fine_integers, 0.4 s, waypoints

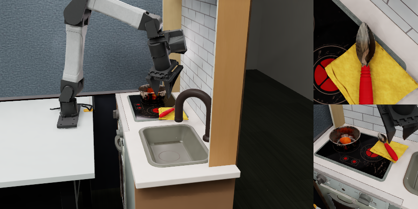R 336 -72 95, 28 30 -91, 73 -69 0, 48. Camera 162 -1214 496, 12 93 -36, 99 -13 0
33561,-7154,9523,-26805,-11541,-5740,4846

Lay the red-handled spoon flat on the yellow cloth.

31440,-7596,12470,-26503,-11706,-5605,5044
